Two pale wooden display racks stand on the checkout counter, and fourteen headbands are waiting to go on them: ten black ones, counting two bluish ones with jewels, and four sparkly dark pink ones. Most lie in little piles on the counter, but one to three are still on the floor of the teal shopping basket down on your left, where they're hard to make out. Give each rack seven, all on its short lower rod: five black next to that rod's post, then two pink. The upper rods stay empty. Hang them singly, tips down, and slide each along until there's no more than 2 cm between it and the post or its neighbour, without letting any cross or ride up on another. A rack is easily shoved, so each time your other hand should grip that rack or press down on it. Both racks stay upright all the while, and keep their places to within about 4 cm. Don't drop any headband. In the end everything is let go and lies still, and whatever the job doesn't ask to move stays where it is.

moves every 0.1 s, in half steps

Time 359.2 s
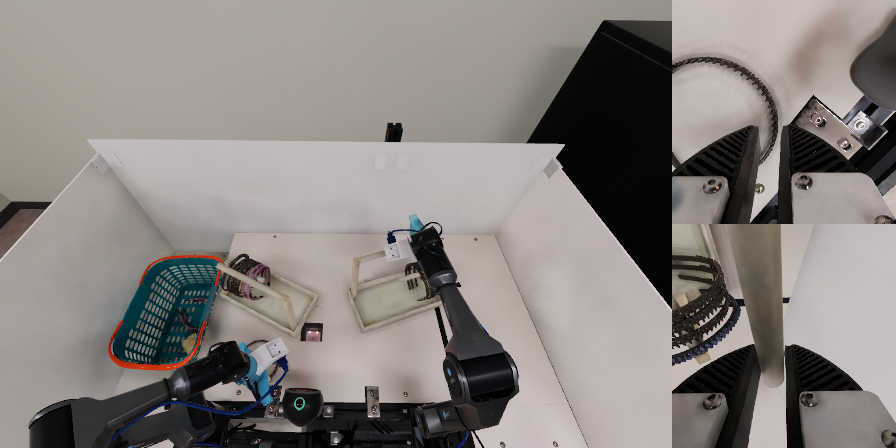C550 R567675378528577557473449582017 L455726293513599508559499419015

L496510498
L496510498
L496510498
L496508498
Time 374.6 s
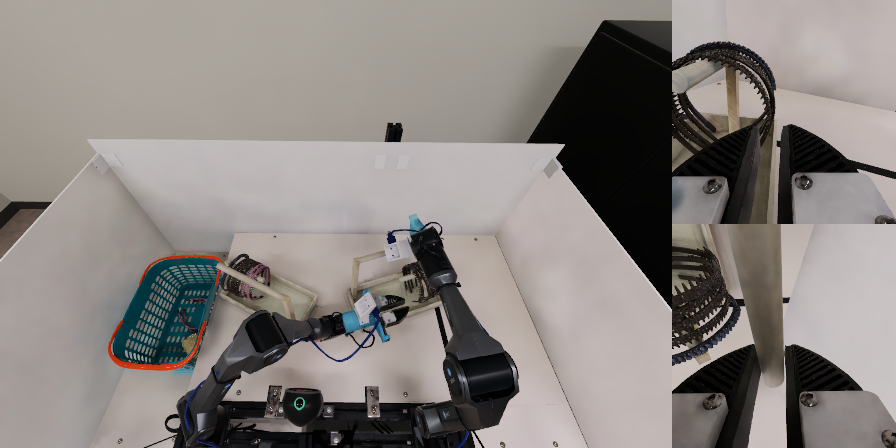C550 R567675378528577557473449582017 L558707338596500528528488405015

L416388462485482505500
L410392472481478510500
L402404486478476512500
L395414494475474514500
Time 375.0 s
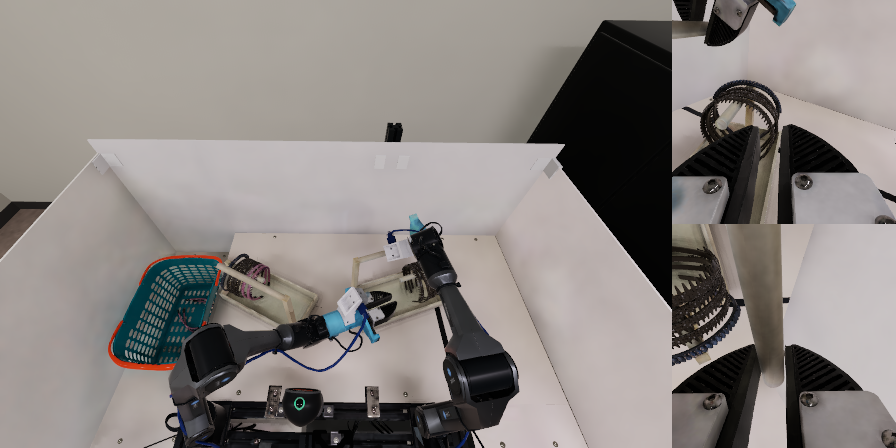C550 R567675378528577557473449582017 L544687334592508539540483410015

L389426502474474515500
L385432507475472514500
L394448511478474512500
L403462515481476510500
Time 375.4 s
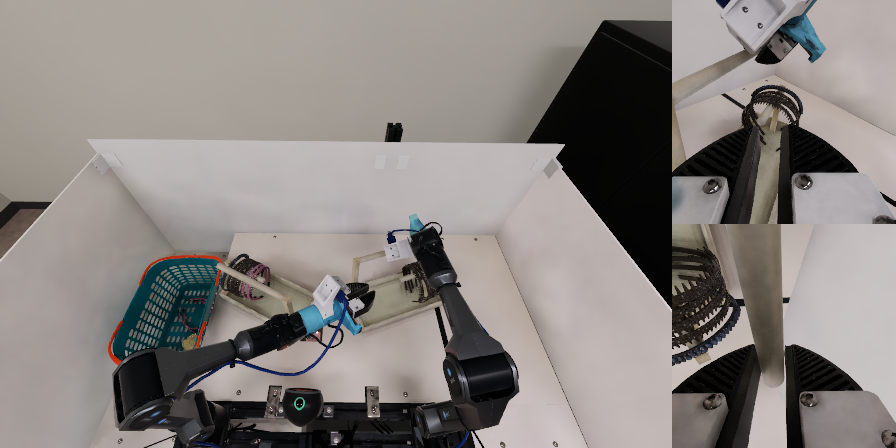C550 R567675378528577557473449582017 L527674335584519550553477419015

L417470514484480508500
L418474510486482507500
L417474507486482507500
L420472506489482506500
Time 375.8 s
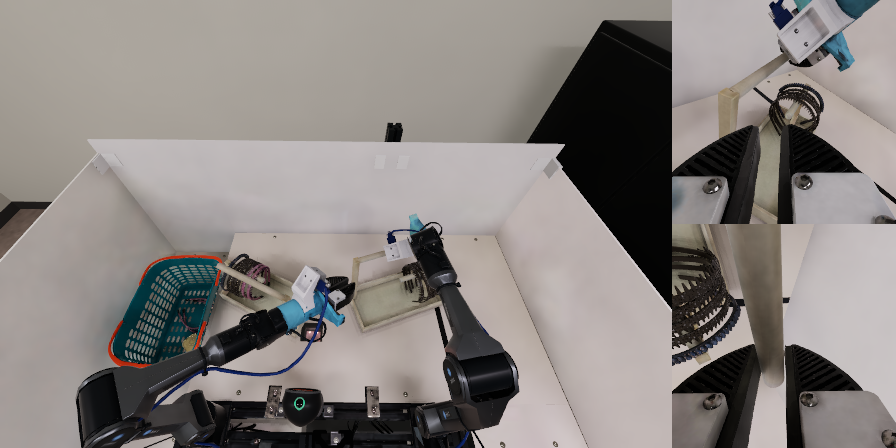C550 R567675378528577557473449582017 L513669337577526557563473427015

L419474504489482506500
L416474500489482506500
L420472500490482504500
L420474495488482502500
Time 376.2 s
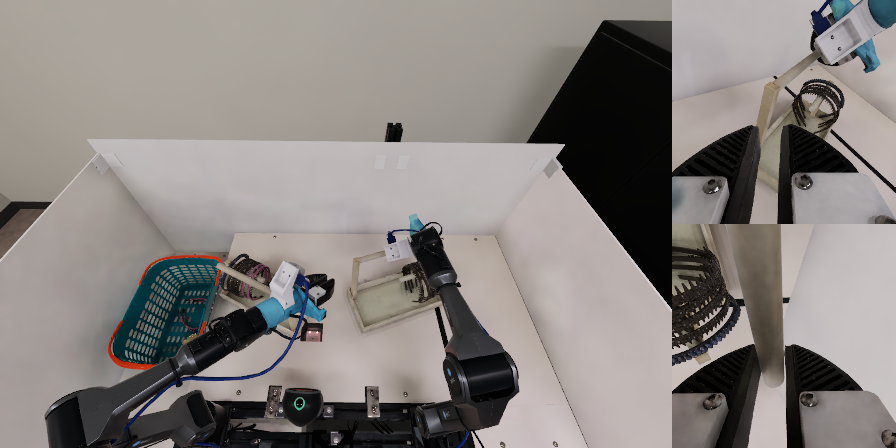C550 R567675378528577557473449582017 L500665338570534563571472436015

L419476493488482502500
L421478492488482502500
L418484490488480502500
L416488489488480502500
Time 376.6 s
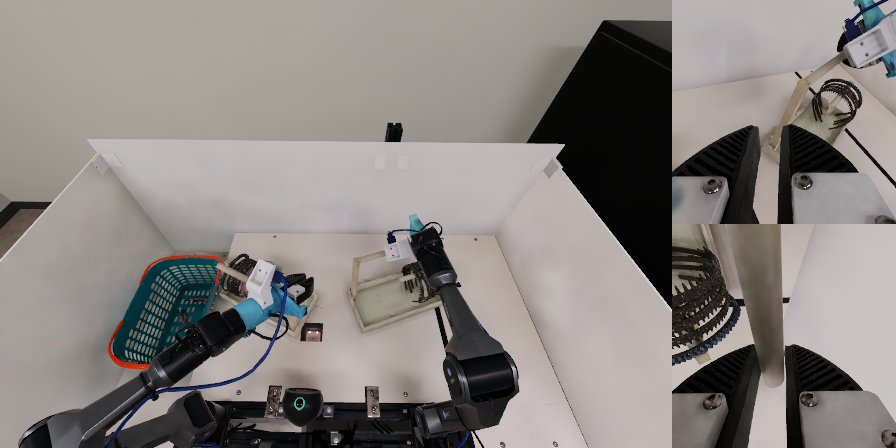C550 R567675378528577557473449582017 L486662337562539568579469447015

L411490490488478504500
L436494493492484503500
L437498491492482503500
L428502492490480503500
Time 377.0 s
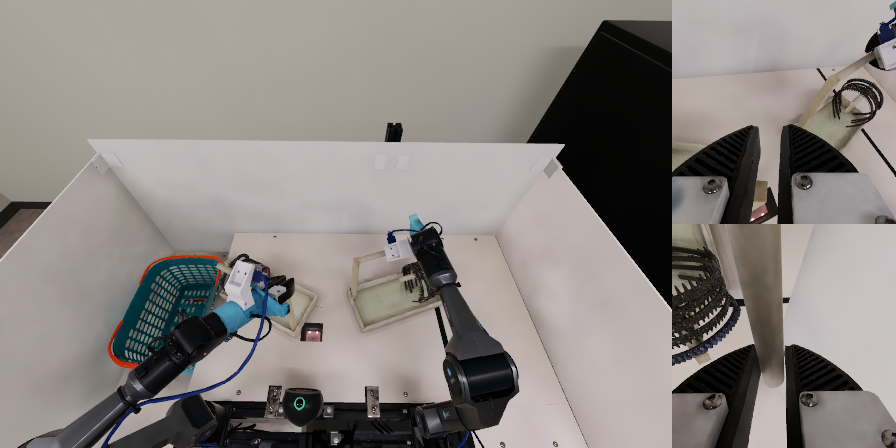C550 R567675378528577557473449582017 L474662336553545572585468458015

L413504490490476503500
L434504492493482501500
L439510490492482503500
L432520492490478504500
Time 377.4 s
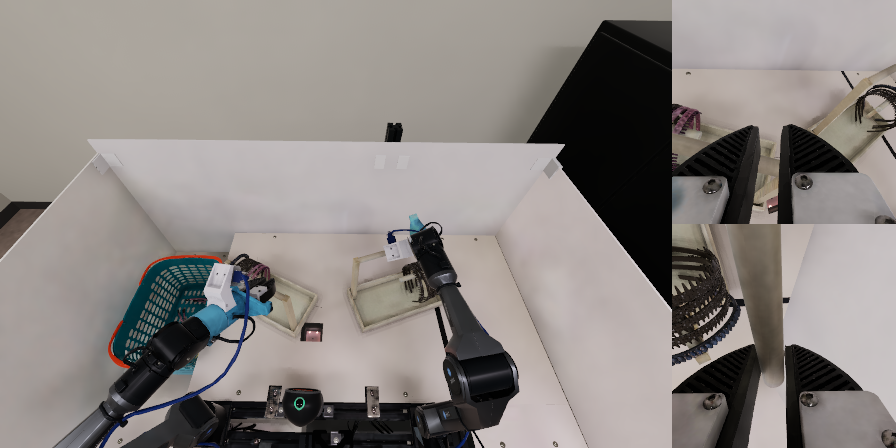C550 R567675378528577557473449582017 L462662335543549576590468470015

L420528489488474504500
L412536492487470505500
L413544495486470507500
L422544496487470505500
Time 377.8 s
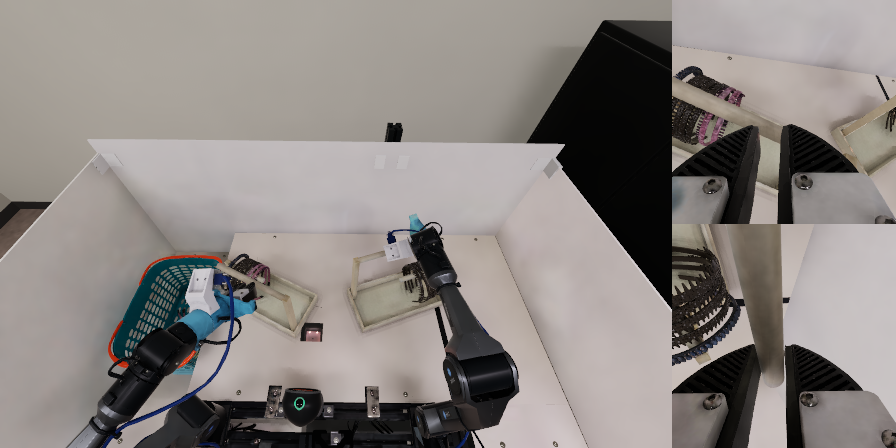C550 R567675378528577557473449582017 L449667334529555578594468488015

L423548499486470507500
L424550501486470507500
L428548503488472508500
L429552504489472506500
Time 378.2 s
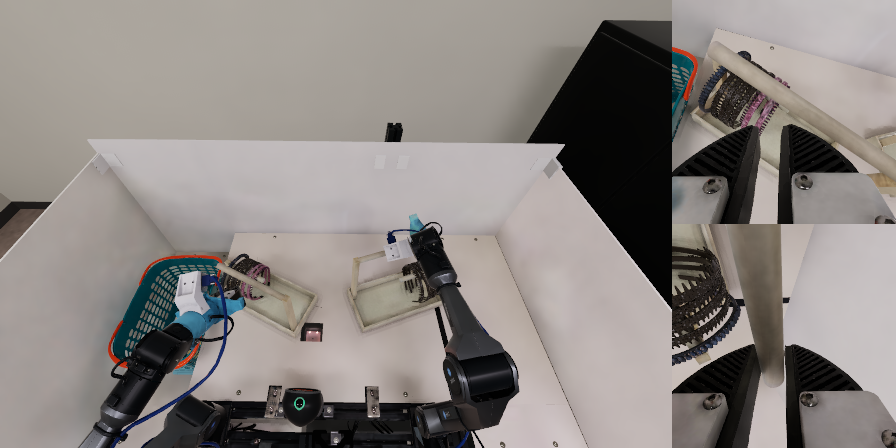C550 R567675378528577557473449582017 L436675335513561578595471507015

L429554505489472506500
L432552509487472505500
L435552512489474506500
L435550517490474504500
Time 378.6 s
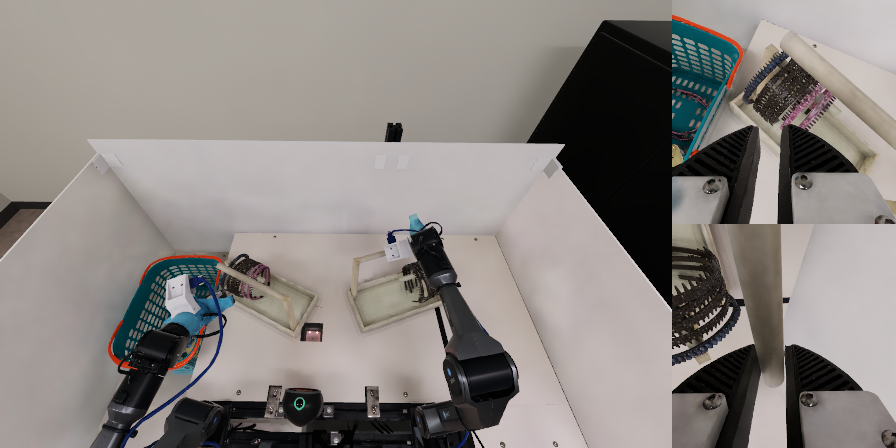C550 R567675378528577557473449582017 L424682335498566575593474525015

L436558519487474505500
L435558521487476505500
L435560521487476505500
L433560520490476504500
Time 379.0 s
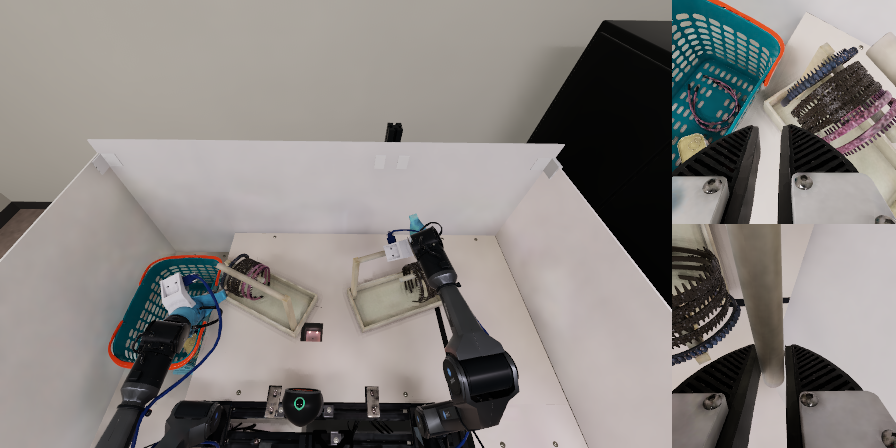C550 R567675378528577557473449582017 L413691338485572568589479542015

L453544515492482503500
L453544515492484503500
L448552516490482503500
L437558517488480502500
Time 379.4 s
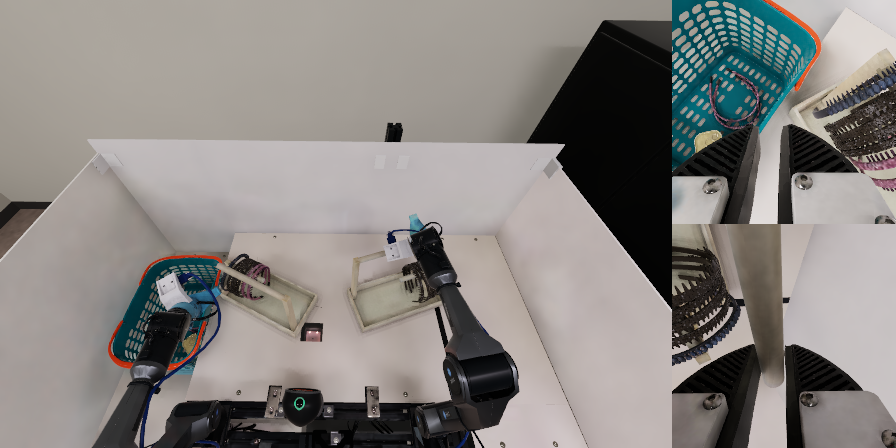C550 R567675378528577557473449582017 L404699340476576560583484553015

L453546513490486503500
L454548512491486501500
L450554512491484501500
L441562513489482500500
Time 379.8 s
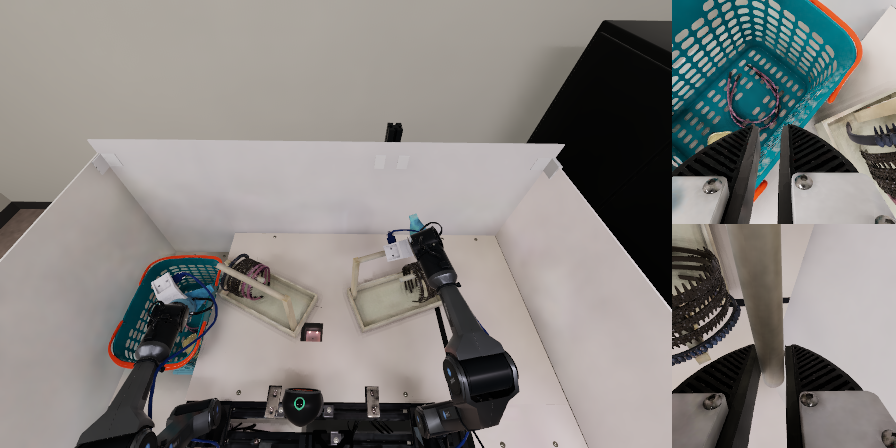C550 R567675378528577557473449582017 L395707342470580553577487563015

L457550510491488501500
L458552509491488501500
L452556511492488499500
L445564512490484498500
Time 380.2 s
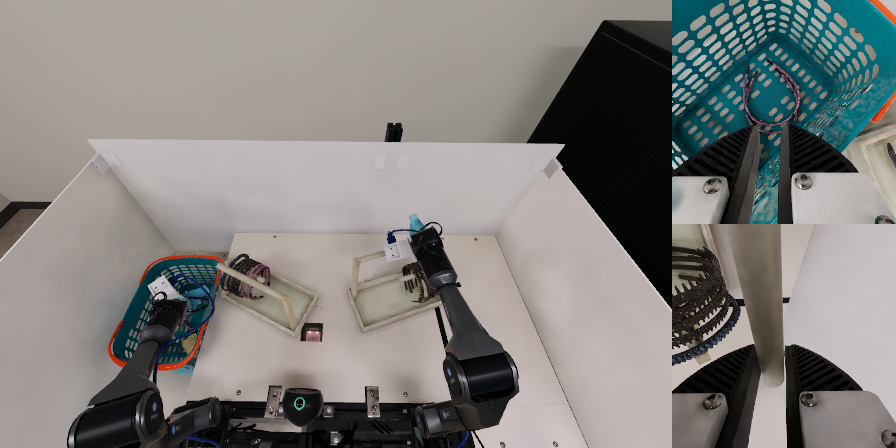C550 R567675378528577557473449582017 L387717343466583544571492570015

L461546512494490500500
L462546515496490498500
L456552517494490498500
L450564516493488497500
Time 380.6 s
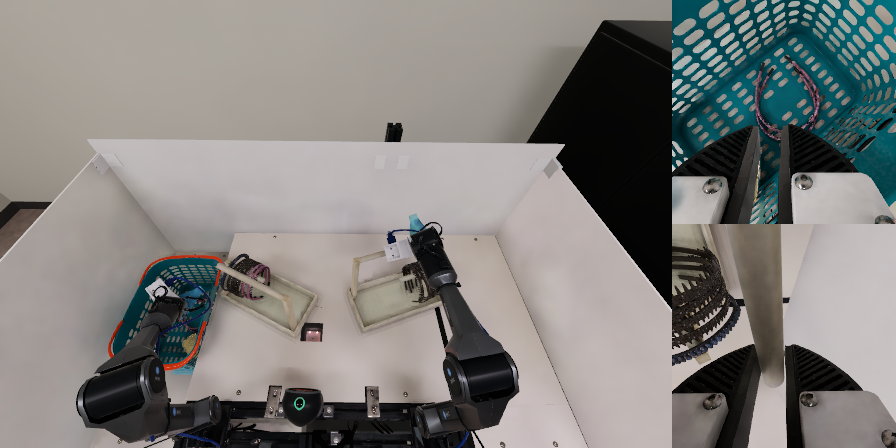C550 R567675378528577557473449582017 L380726344464586537565495576015

L462546513494492498500
L467550512495492496500
L464558513495492496500
L462564513495492496500
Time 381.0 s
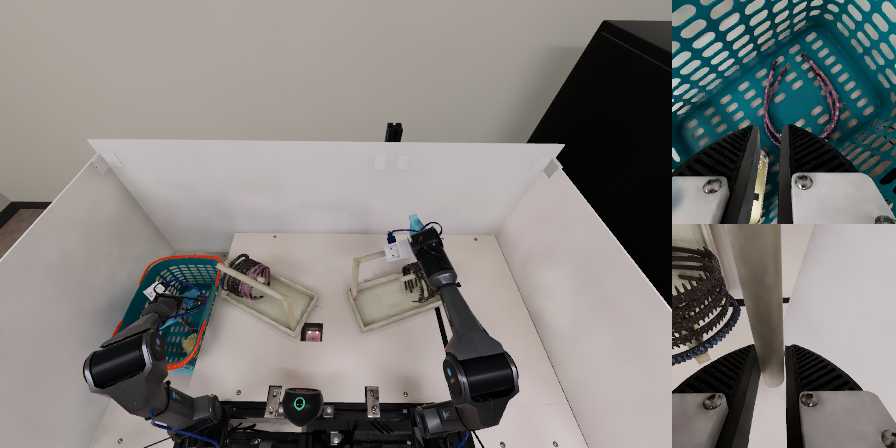C550 R567675378528577557473449582017 L374736344464588530560497580015

L463570511493490495500
L466572510494492493500
L470568509494492493500
L481548510498496495500
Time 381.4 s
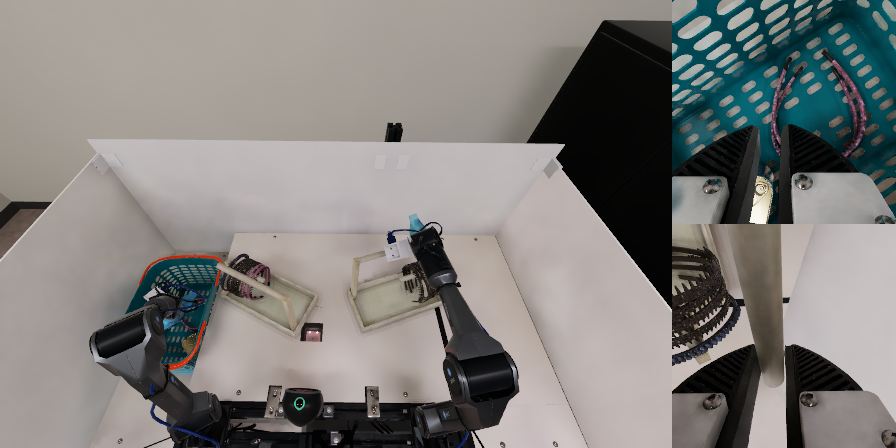C550 R567675378528577557473449582017 L368747345466591524555499583015

L486540507497496497500
L488536508
L489536506499498497500
L491532507500498496500
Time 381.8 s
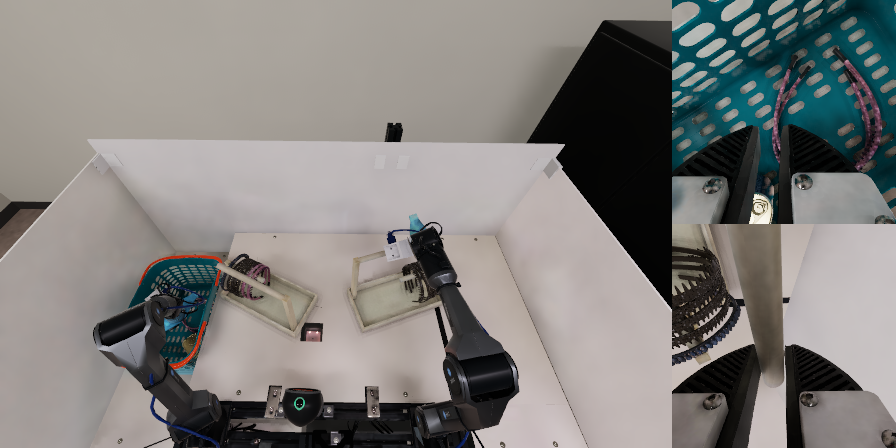C550 R567675378528577557473449582017 L366753345467592521554500584015

L493526506
L495522507499500497500
L496520505499500497500
L496520505
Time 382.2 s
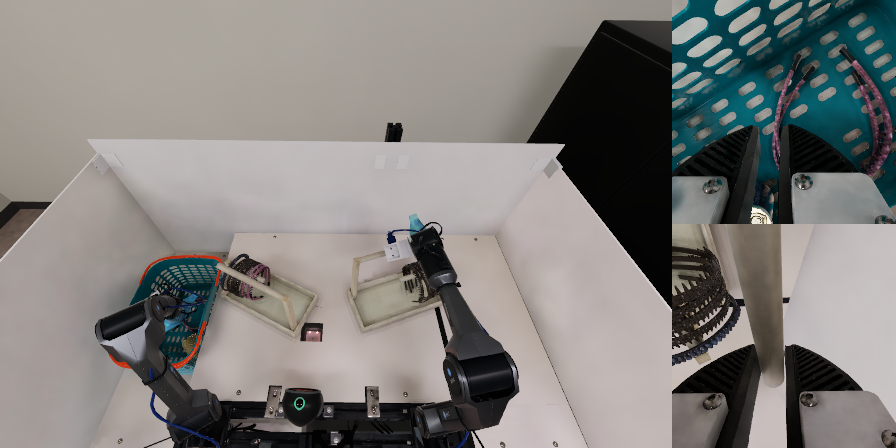C550 R567675378528577557473449582017 L365757345468593520553500585015

L497520503499498497500
L497518503
L498512504
L500506504
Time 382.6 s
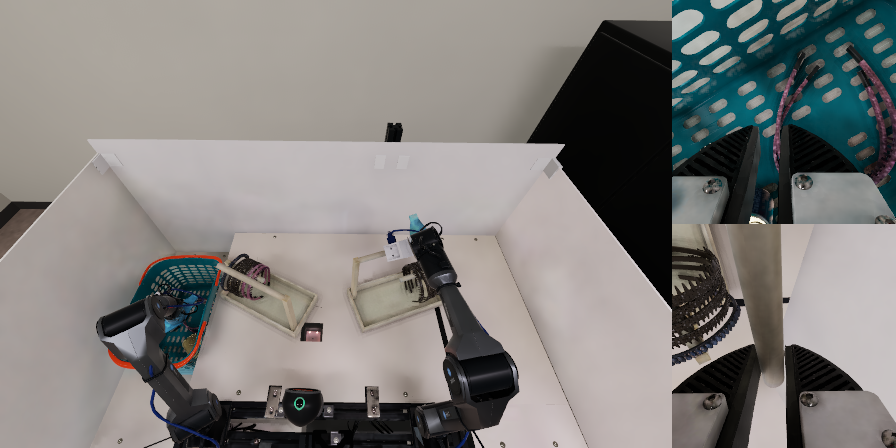C550 R567675378528577557473449582017 L364759345468593518552501586015

L500504504
L500502504
L501504503
L501504503
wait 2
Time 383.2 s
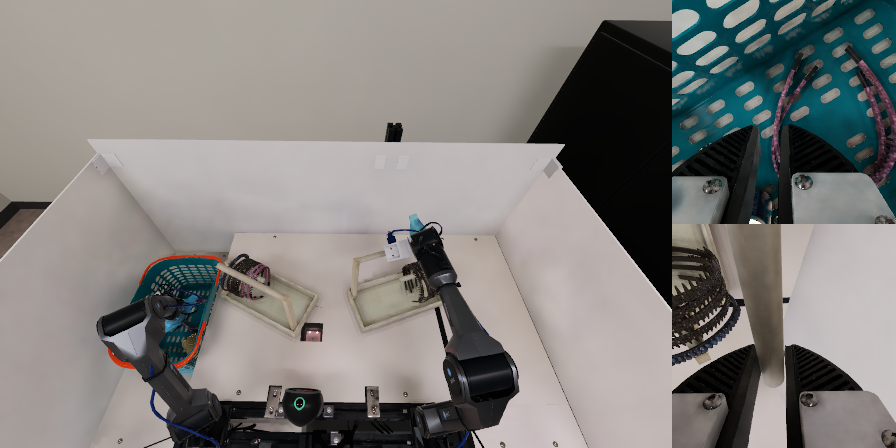C550 R567675378528577557473449582017 L364759346468593519552500586015

hold
hold
L500518500501500498500
L502536501502498496500
L502538501
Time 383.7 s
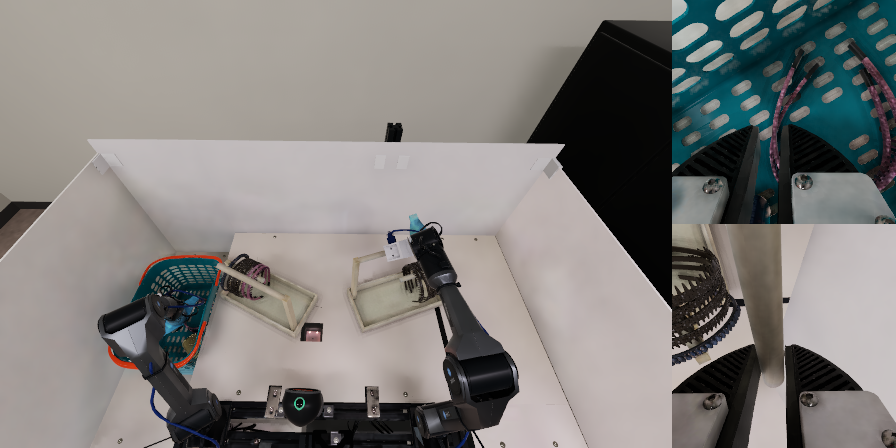C550 R567675378528577557473449582017 L365763346470593519552499586015

L502530501
L499518502
L499512502
L500510500
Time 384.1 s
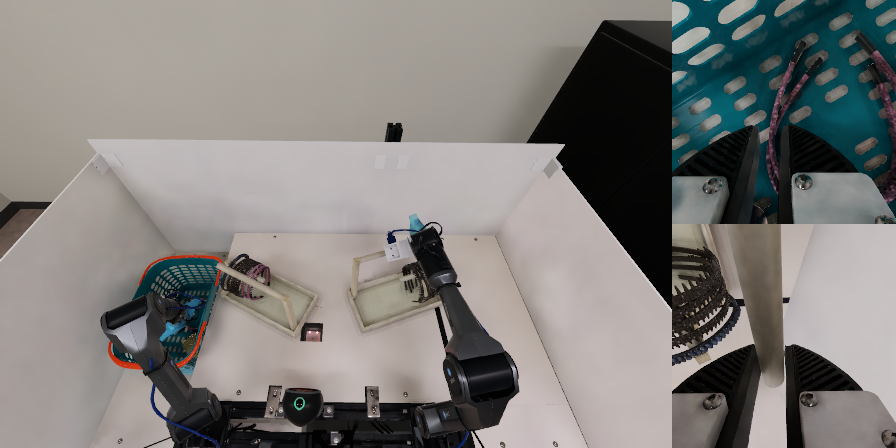C550 R567675378528577557473449582017 L365766346470593520551499586015

L500510500
L500508500
L500508500
L498504499
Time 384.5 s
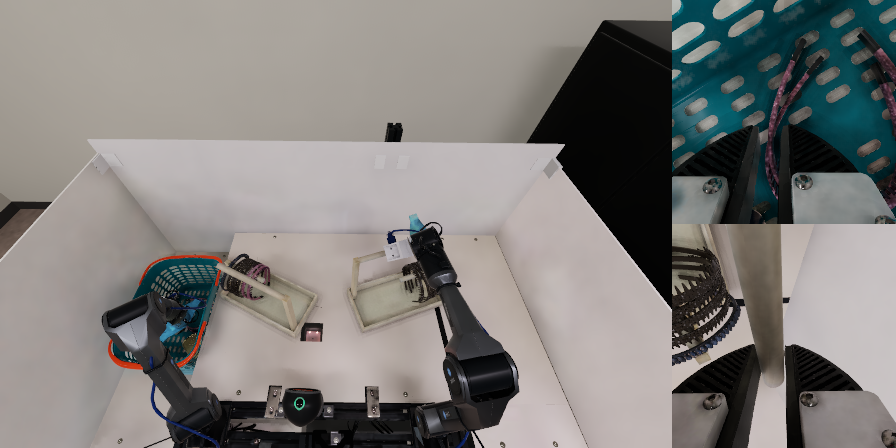C550 R567675378528577557473449582017 L365768346470593520551498586015

hold
hold
hold
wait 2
L501500498500500500485
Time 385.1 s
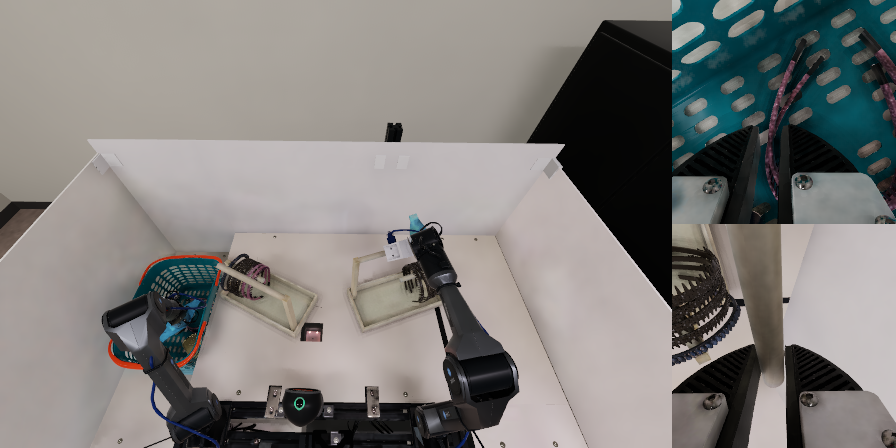C550 R567675378528577557473449582017 L365768346470593520551498586010

L501500498500500500485
hold
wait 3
L501494498
L501490498
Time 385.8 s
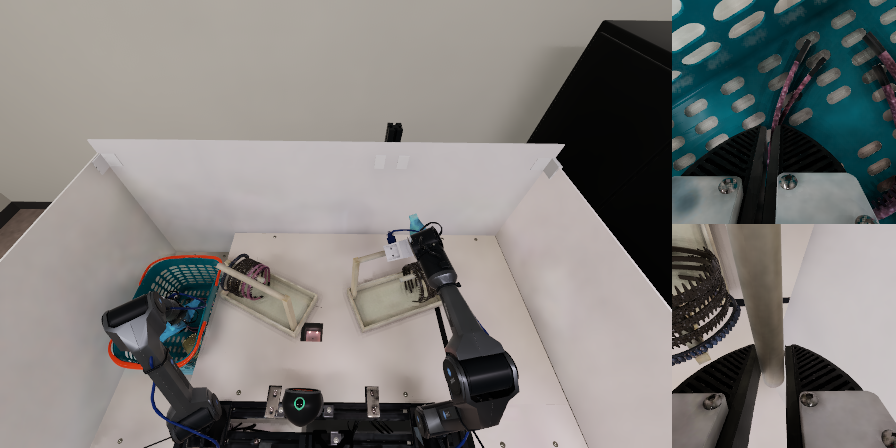C550 R567675378528577557473449582017 L365768346470593520551498586004

L501484498
L500478500
L499470502
L498468499
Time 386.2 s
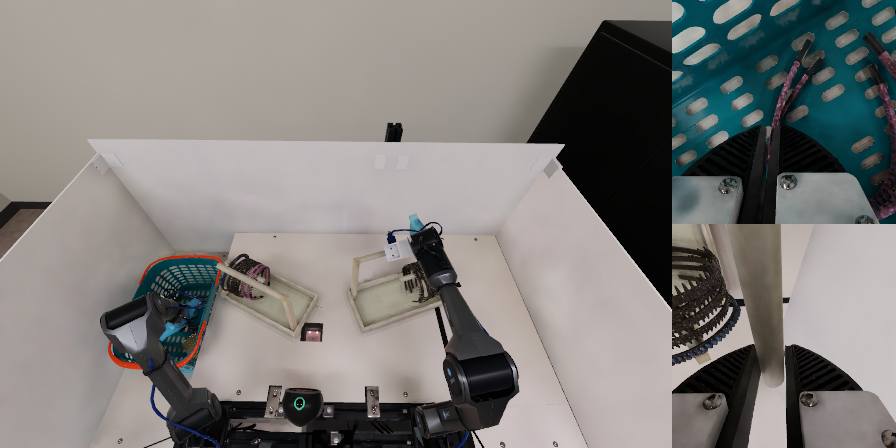C550 R567675378528577557473449582017 L365765347471593521552497585004

L498464499
L497462497
L498458495
L498454495
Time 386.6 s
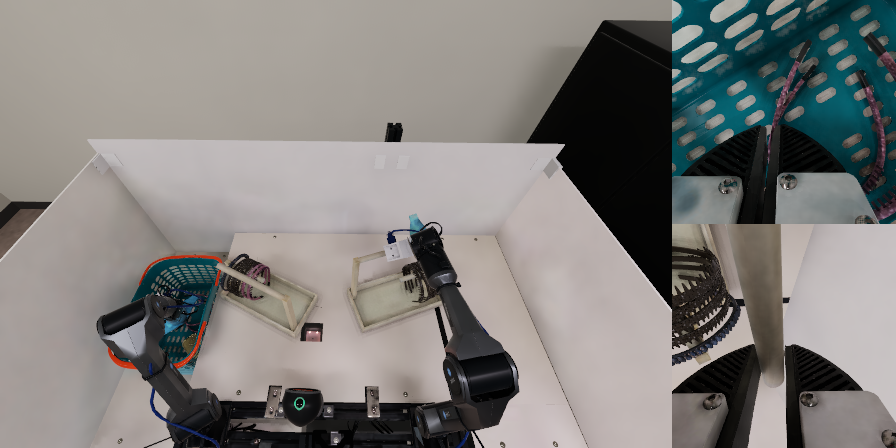C550 R567675378528577557473449582017 L365760347471593521552497585004

L497466497
L499478497
L498486499
L497488501
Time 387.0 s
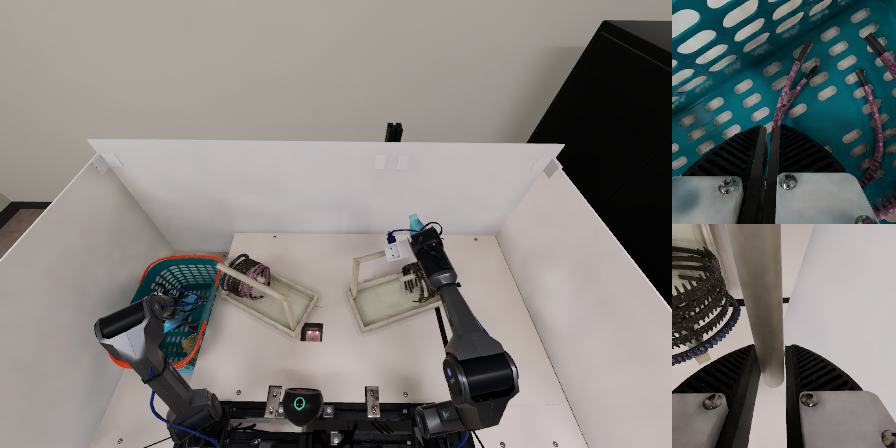C550 R567675378528577557473449582017 L365758346471594520552498585004

L497490501
L496490500
L497490501
L497494501
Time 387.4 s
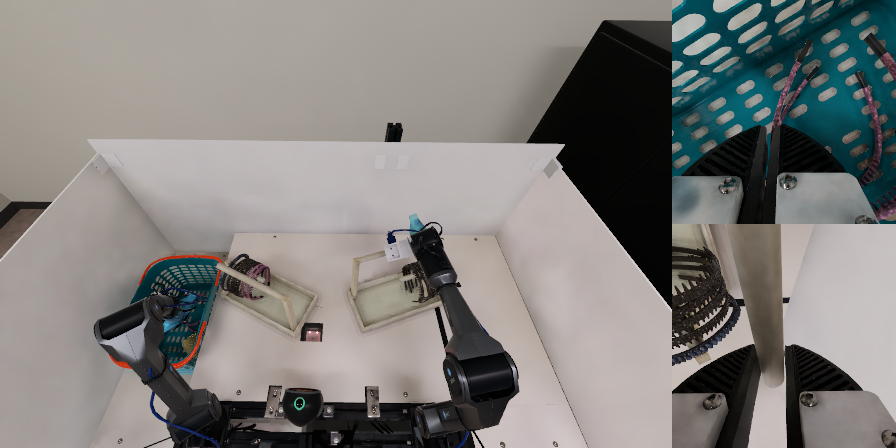C550 R567675378528577557473449582017 L365757346470593519551498586004

L499496502
hold
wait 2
L503474497504496500498
L509448495506492500498
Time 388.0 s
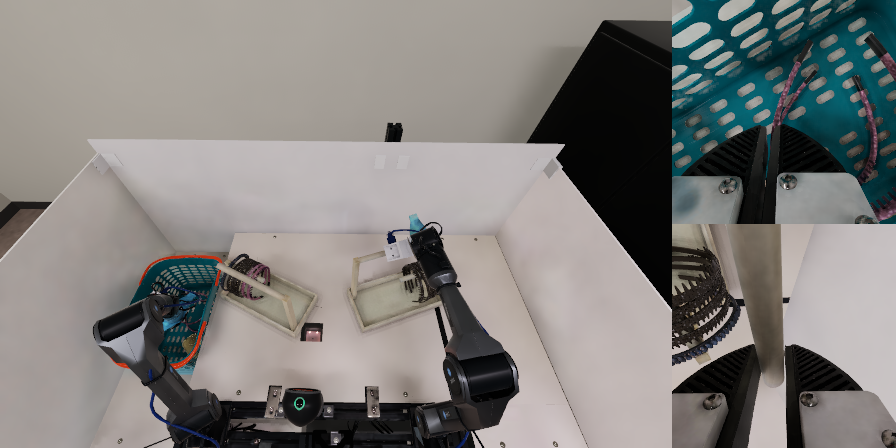C550 R567675378528577557473449582017 L364754346469593521550497587004

L517414490510486497498
L525398480510482496498
L537388474512484492498
L542384472513484488498
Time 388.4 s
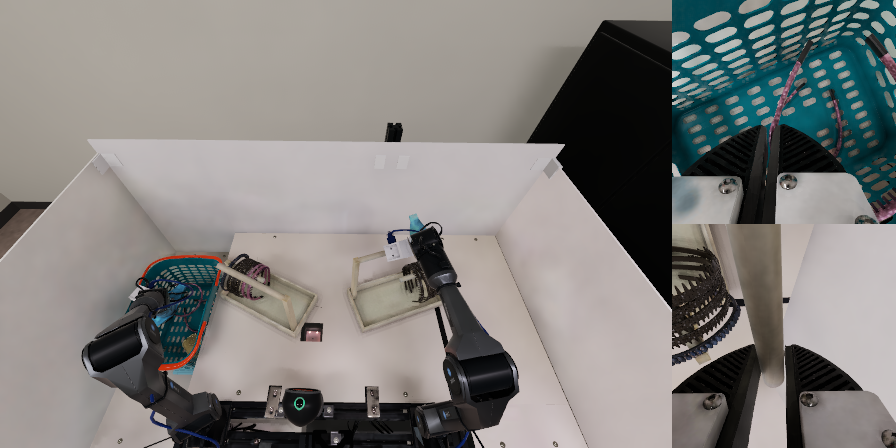C550 R567675378528577557473449582017 L366734345468591526541489591004

L548382472517486485498
L553384472518488483498
L556384473520488482498
L560384475521490480498
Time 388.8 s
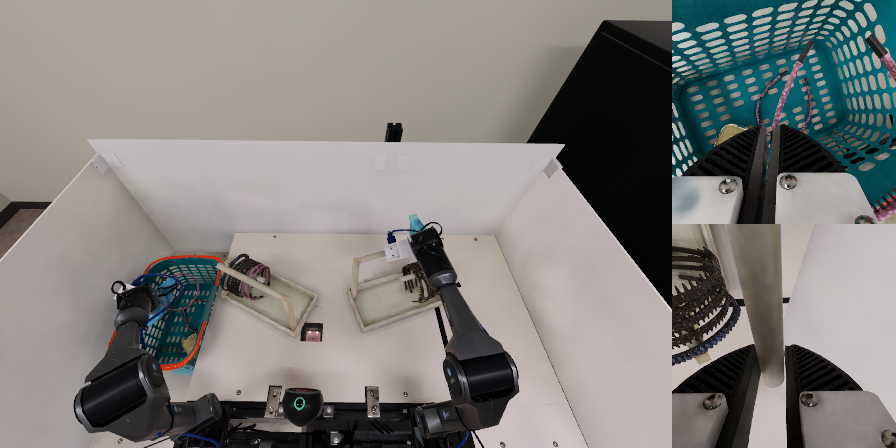C550 R567675378528577557473449582017 L375713341473590534532475592004

L570386477524492479498
L576390477524494478498
L586398479524496478498
L594402482522498477498
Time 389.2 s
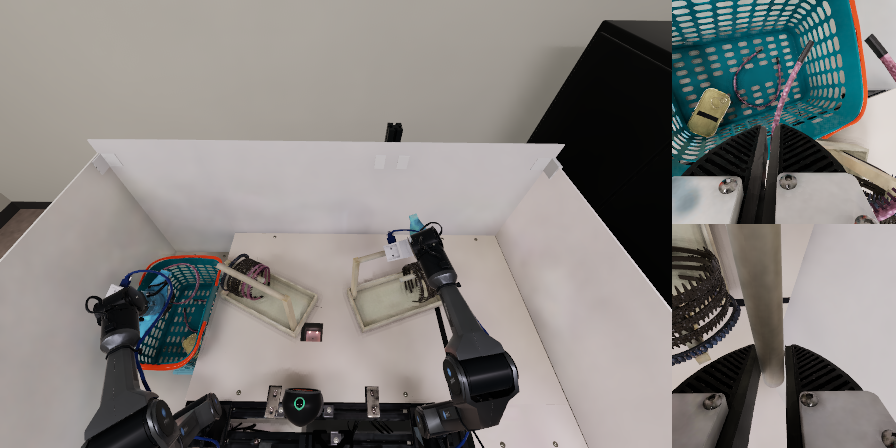C550 R567675378528577557473449582017 L387694337482587546525459588004

L599412484522500477498
L606418489521502476498
L599434495518504477498
L590446498515504480498
